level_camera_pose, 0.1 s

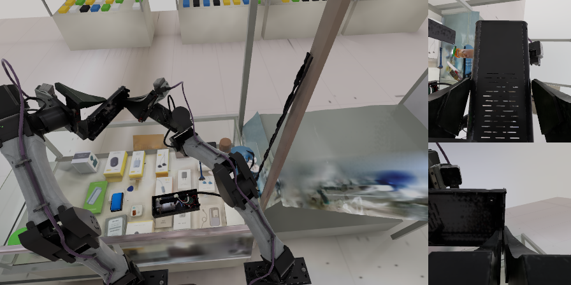R -302 475 570, -80 -55 24, 17 18 97, 2. L -340 439 481, 53 28 80, 34 -93 10, 84. Camera 861, -1 77 63, 100 2 0
R424619392420445524517518597002 L415610370553528580534407510084

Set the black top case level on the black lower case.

R428607390435426518526500597000 L419601366555520581552416486043
